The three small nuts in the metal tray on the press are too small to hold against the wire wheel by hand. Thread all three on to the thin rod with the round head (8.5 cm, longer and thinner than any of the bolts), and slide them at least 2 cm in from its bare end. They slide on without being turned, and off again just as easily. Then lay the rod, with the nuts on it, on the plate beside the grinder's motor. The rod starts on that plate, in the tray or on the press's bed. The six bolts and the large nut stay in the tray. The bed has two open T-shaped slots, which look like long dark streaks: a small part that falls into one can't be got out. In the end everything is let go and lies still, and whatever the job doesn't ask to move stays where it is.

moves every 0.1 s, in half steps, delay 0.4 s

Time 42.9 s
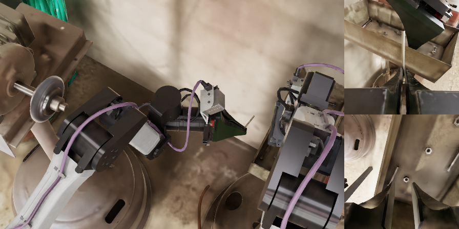C563 R562735346504591540598505480026 L543731352600498496496489401003

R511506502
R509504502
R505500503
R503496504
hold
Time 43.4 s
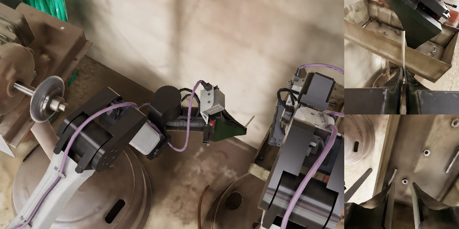C563 R563736346505591541597504478026 L543731352600498496496489401003

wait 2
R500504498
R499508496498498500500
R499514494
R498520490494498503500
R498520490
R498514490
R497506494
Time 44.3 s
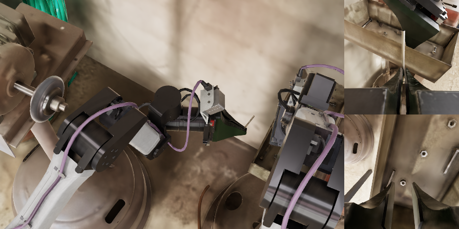C563 R564736347506591541597504477026 L543731352600498496496489401003

R497504496
R497504496
R497504496
R497504496
R497504496
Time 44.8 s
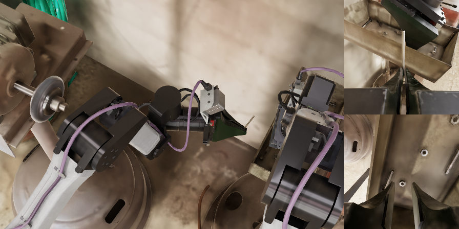C563 R564739346506592539597504476026 L543731352600498496496489401003

R497502496
R497502496
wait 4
R495512497496500501500
R495520493494500503500
R492526489492500503500
R493518493
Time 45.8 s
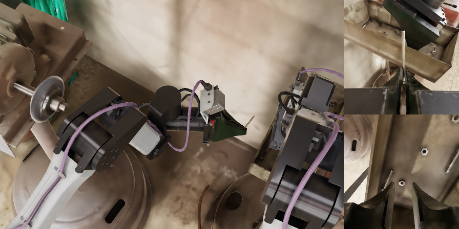C563 R564739345506592539597504477026 L543731352600498496496489401003

R495512495
R495512497498500500500
R495514497496500501500
R496512499
R495510497496500501500
R496510499
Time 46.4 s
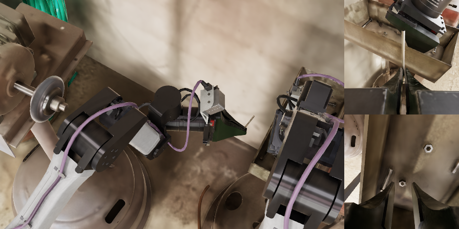C563 R563743343504594535597505477026 L543731352600498496496489401003

R496508499498500500500
R496506501
R498504500
R498504500
R498504500
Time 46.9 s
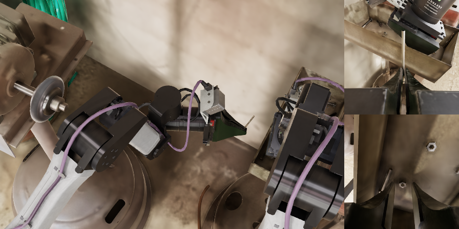C563 R562745342503594533597505477026 L543731352600498496496489401003

R498504500
R498504500
R498504500
R498504500
R498504500498500500474
R498504500498500500474
R496504501498500500487
R496504501498500500491
R496504501498500500491
R498504500498502500491
R498462500502502502491
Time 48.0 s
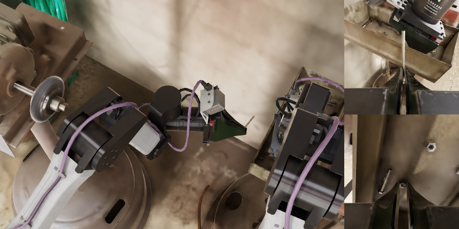C563 R562745342503594533597505477011 L543731352600498496496489401003

R500422502506502501491
R494386509519500505491
R489352520534498508491
R471344530543492514491
R448358526540486521491
R420378519535480526491
R406386517531476527491
R415414515525480524491
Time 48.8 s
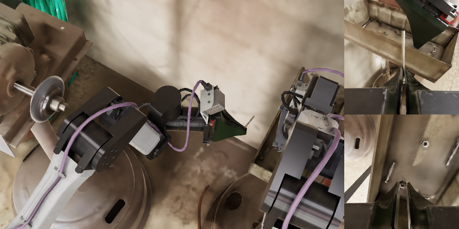C563 R563729345503589545597508478011 L543731352600498496496489401003

R426438516518484519491
R443462510513490516491
R455470508510494512491
R459468511510494510491
R462462517514494508491
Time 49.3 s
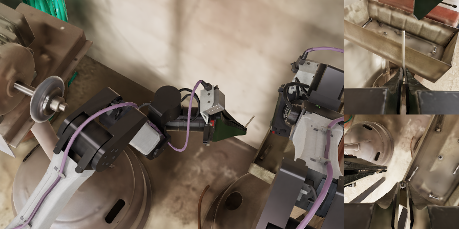C563 R553713349489579560597521491011 L543731352600498496496489401003

R465460521516494507491
R469460522515496505491
R475462519515496505491
R479462516515498503491
R482464515513498504491
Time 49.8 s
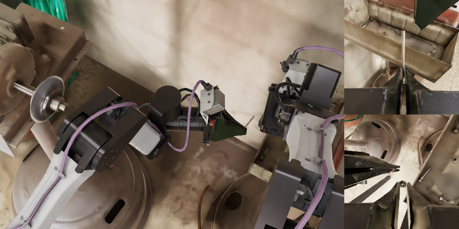C563 R548714349483579559597525494011 L543731352600498496496489401003

R484462513513498504491
R484462515513498504491
R484462515513498504491
R486464515513498502491
R492472512511500502491
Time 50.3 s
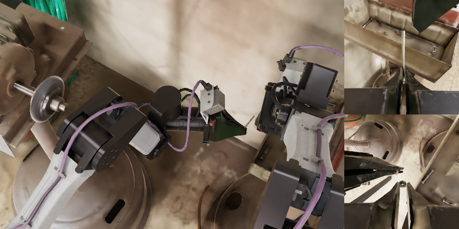C563 R547714350482578560597525495011 L543731352600498496496489401003

R497486507
R500496502
hold
R502504498
R502504498
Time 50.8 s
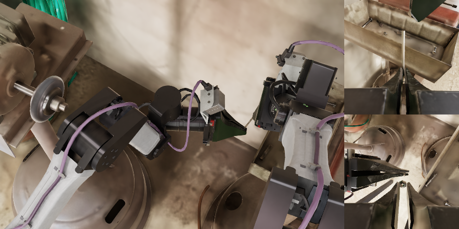C563 R545709352481574564596527497011 L543731352600498496496489401003

R502504498
R502504498
R502504498
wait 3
R501504506498504502491
R502508512499508506491
R502508512499510506491
R502516510497508507491
R501524504493504505491
R502532502491502504491
R502536500491502504491
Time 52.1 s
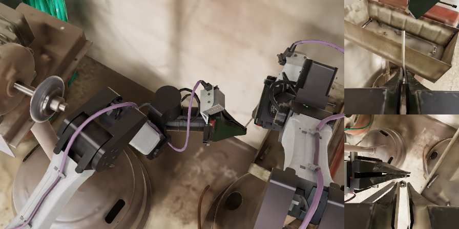C563 R545708353481573566596529495011 L543731352600498496496489401003

R502530500492502503491
R502522502494502503491
R500520500494502501491
R500522498494500501491
R502522498492500501491
